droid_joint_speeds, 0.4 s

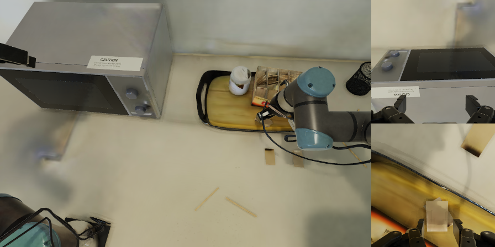R joints 97 -70 120 -154 -83 -26, 533 -169 41, 22 15 -96, -56 83 1, 46. L joints 73 -126 112 -103 -81 -15, 375 466 430, 49 1 -87, 0 100 1, 88. Camera 96 4 778, 44 14 -89, 17 -98 -8

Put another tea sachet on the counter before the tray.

[-0.02, 0.08, 0.03, -0.09, 0.02, -0.08, 0.47, 0.00, 0.00, 0.00, 0.00, 0.00, 0.00, 0.00]
